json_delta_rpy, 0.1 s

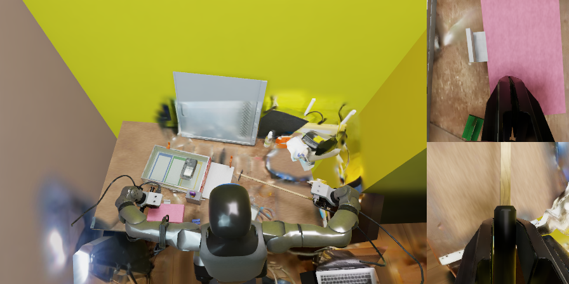R 159 -373 111, 15 31 -94, 90 -44 0, 18. L 179 306 50, -9 -43 -90, -98 19 1, 0. Camera -143 41 1156, 50 1 -87, -3 -100 -2

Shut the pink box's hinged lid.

{"right": {"grip": 0.00}, "left": {"position": {"x": 0.4, "y": -0.1, "z": -1.4}}}
